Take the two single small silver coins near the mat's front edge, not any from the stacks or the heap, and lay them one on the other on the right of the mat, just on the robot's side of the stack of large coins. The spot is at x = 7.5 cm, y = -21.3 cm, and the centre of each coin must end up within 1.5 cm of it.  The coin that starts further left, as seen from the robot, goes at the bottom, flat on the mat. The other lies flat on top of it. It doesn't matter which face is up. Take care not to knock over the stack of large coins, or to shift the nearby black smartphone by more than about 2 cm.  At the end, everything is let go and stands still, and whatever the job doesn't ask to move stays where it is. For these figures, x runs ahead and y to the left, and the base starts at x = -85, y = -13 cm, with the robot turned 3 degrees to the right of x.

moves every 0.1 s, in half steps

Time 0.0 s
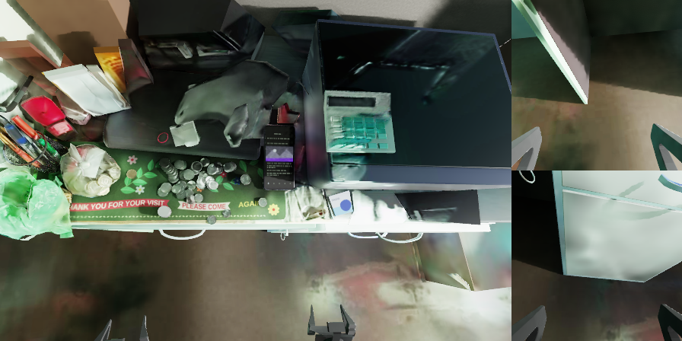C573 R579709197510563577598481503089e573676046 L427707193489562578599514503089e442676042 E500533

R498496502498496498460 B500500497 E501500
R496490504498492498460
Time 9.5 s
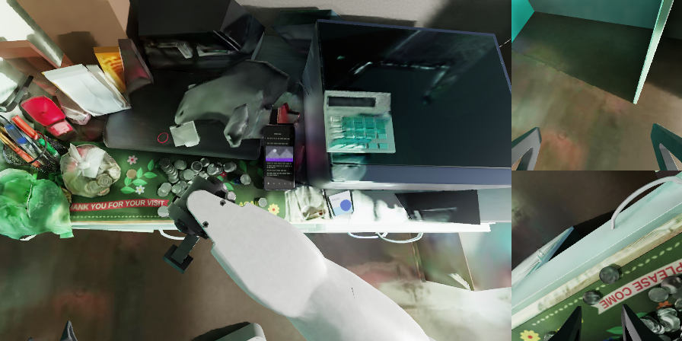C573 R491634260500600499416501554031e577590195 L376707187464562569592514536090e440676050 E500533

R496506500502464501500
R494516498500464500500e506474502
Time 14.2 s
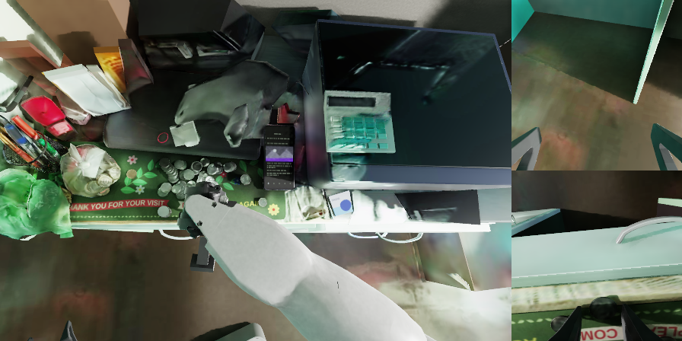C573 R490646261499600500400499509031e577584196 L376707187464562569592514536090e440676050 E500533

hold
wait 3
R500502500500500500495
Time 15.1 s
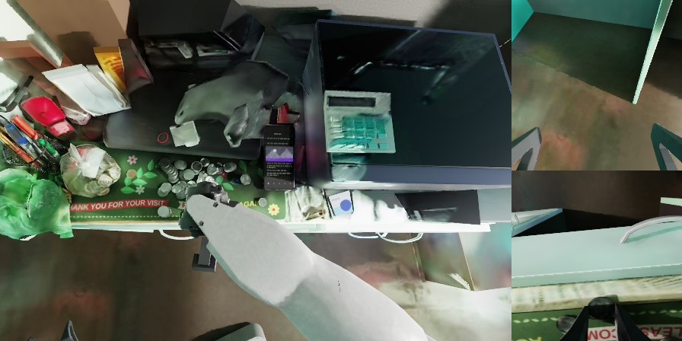C573 R491646261500600500400500509021e578584196 L376707188464562570592514535090e440676050 E500533

R496502499499500502490
R496502499499500502495
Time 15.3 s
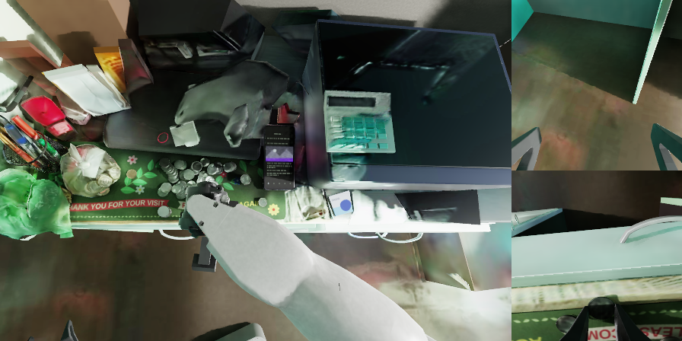C573 R491646261500600500400500509020e578584196 L376707188464562570592514535090e440676050 E500533

R496502499499500502495
R496496499499500502495
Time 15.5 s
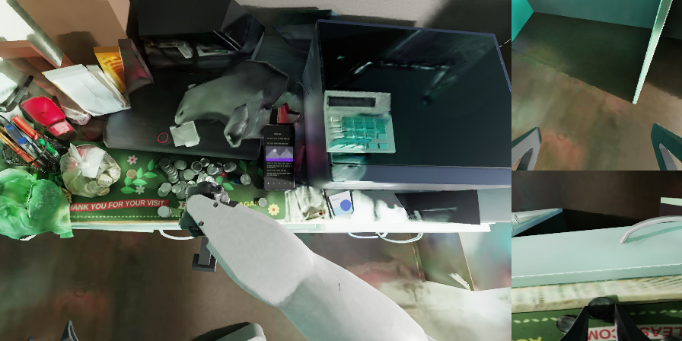C573 R491646261500600500400500509020e578584196 L376707188464562570592514535090e440676050 E500533

R496492499499500502505
R499482502
R502470505
R517460517
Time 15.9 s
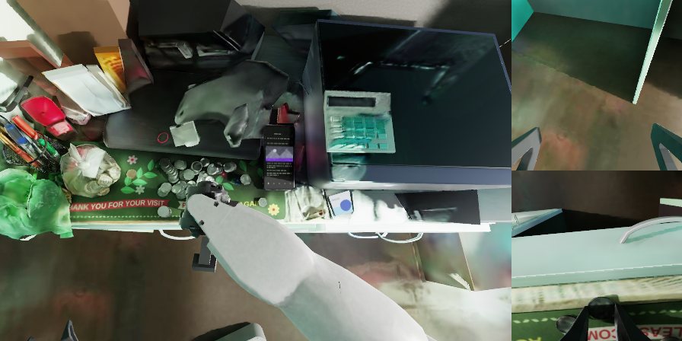C573 R491646261500600499400500509020e578584196 L376707188464562570592514535090e440676050 E500533

R530452527
R550454543
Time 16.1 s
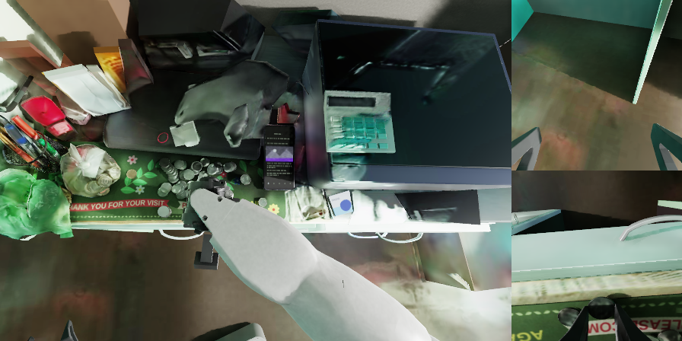C573 R492644262499600499400499508020e578583196 L376707188464562570592514535090e440676050 E500533

R563458553
R551468539
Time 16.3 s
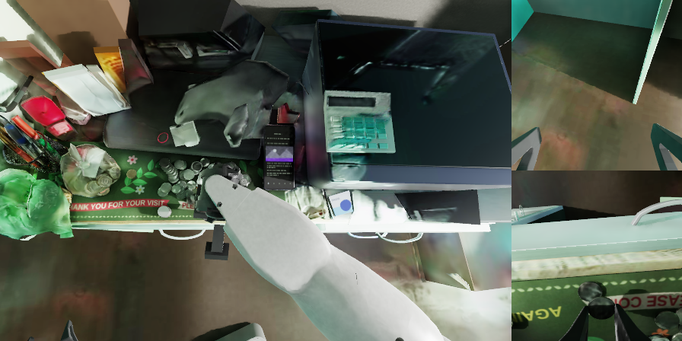C573 R497643267499600499400499508020e579583196 L376707188464562570592514535090e440676050 E500533

R550474537
R546478537
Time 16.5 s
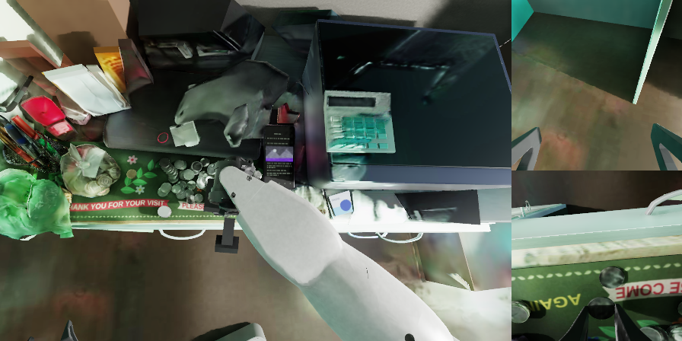C573 R501642269499600499400499508020e580582196 L376707188464562570592514535090e440676050 E500533

R544478536
R537482532
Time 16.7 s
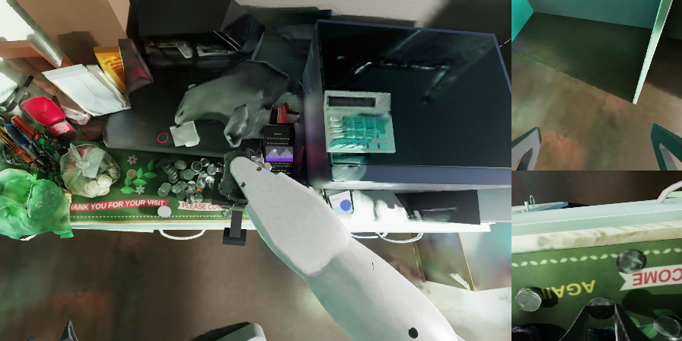C573 R505643273500600499400500508020e580582196 L376707188464562570592514535090e440676050 E500533

R534486528
R529486524
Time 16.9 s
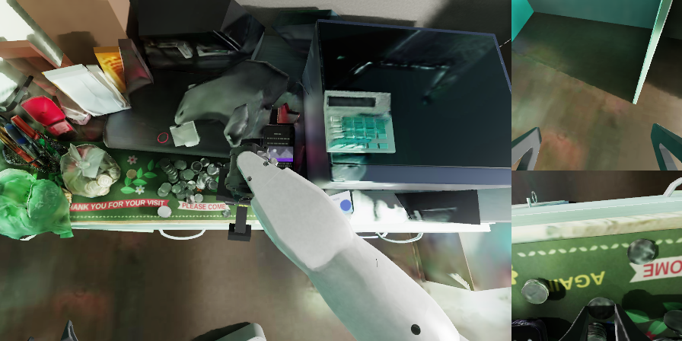C573 R506643274499600498400499508020e580582196 L376707188464562570592514535090e440676050 E500533

R524492520
R518494514
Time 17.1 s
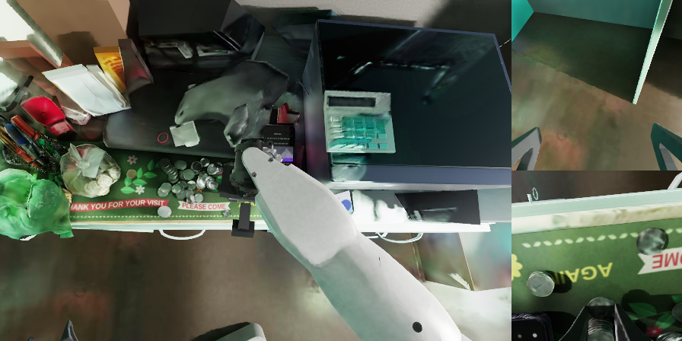C573 R508643276499600499400499508020e580582196 L376707188464562570592514535090e440676050 E500533

R515496510
R510498506
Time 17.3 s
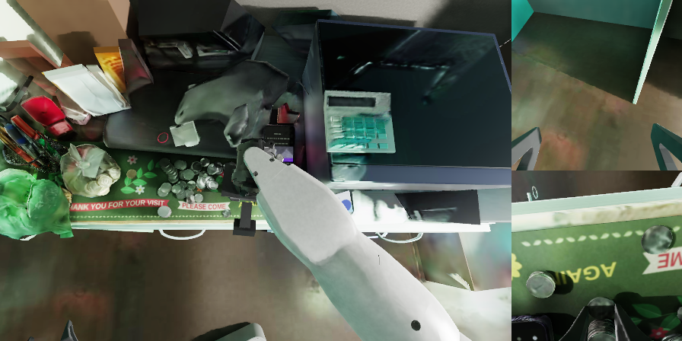C573 R509644277499600499400499509020e581583195 L376707188464562570592514535090e440676050 E500533

R510498506
R507496505
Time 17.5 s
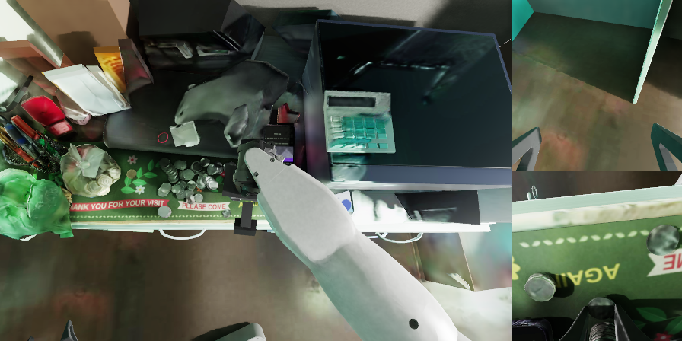C573 R509645277499600499400499509020e581584195 L376707188464562570592514535090e440676050 E500533

R507494505
R507492505
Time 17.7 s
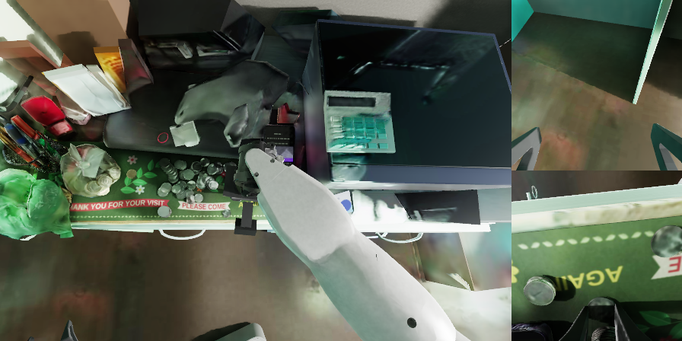C573 R509646277499600499400499509020e581584195 L376707188464562570592514535090e440676050 E500533

R507488505
R507488503
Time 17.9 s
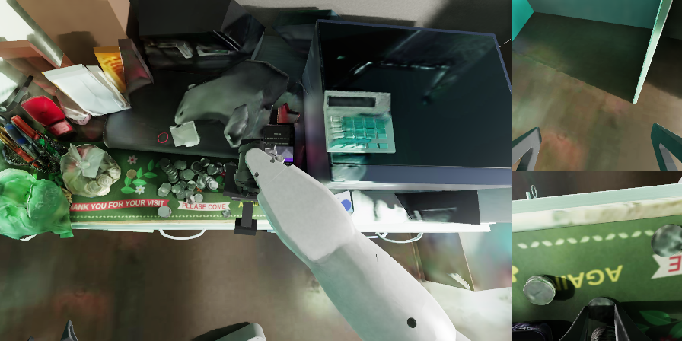C573 R509646277499600499400499509020e581584195 L376707188464562570592514535090e440676050 E500533

R509488504
R507488503
R507488503
R507488503
R506488502
R501490503
R501490503
R502492501
R502494501
R502496501
R502496501
R500496500
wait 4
R500498500500500500516
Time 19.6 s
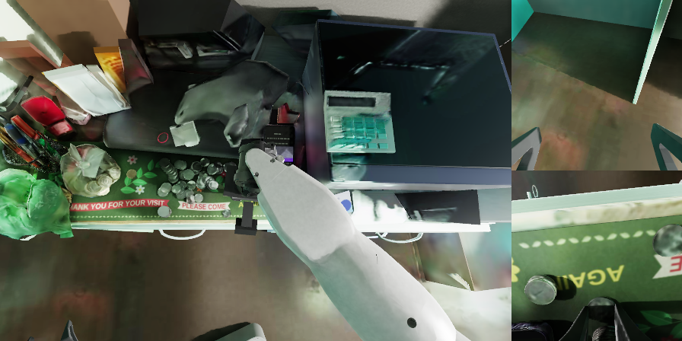C573 R510646277499600499400499509020e581584195 L376707188464562570592514535090e440676050 E500533

R500496500500500500516
R500496500500500500511
